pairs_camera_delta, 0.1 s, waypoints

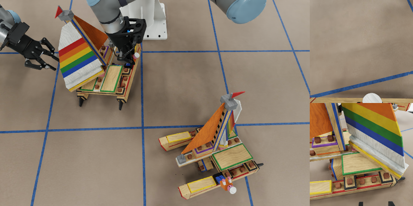R -408 -160 821, 72 49 49, -35 87 -35, 40. L -89 -177 805, 25 44 86, -20 89 -40, 28. Camera 816, 5 -41 -91

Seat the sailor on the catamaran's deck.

R: position x=+1 y=+0 z=+0 rotation rx=-0.2 ry=-0.2 rz=-0.1 grip=-1 | L: position x=+0 y=+1 z=+3 rotation rx=+0.1 ry=+0.3 rz=+0.3 grip=-28
